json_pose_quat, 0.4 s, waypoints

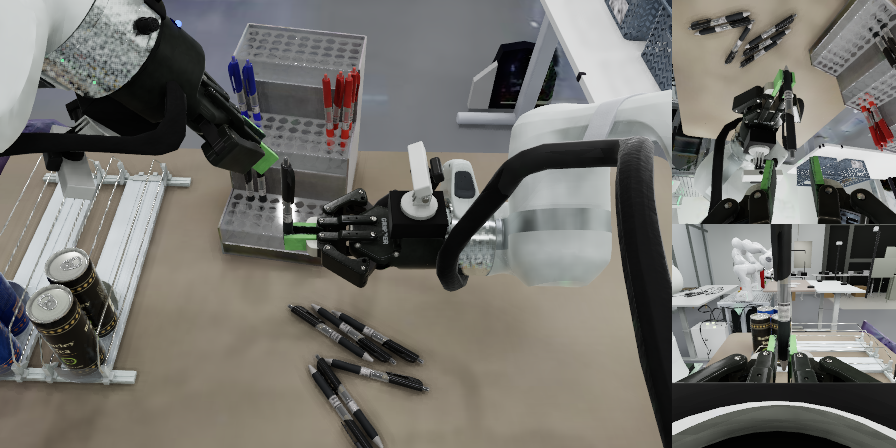R 428 41 203, 0 100 -1, 100 0 0, 10. L 415 70 347, 25 -52 -82, 90 44 -1, 33. Camera 8 5 719, 65 -2 -76, 0 -100 2
{"right": {"position": [0.428, 0.041, 0.203], "rotation": [0.500, -0.502, -0.502, -0.496], "gripper": 0.010}, "left": {"position": [0.415, 0.070, 0.347], "rotation": [0.256, 0.502, 0.810, -0.162], "gripper": 0.033}}

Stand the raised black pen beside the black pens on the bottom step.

{"right": {"position": [0.428, 0.041, 0.204], "gripper": 0.000}, "left": {"position": [0.427, 0.051, 0.315], "rotation": [0.247, 0.507, 0.811, -0.155], "gripper": 0.034}}
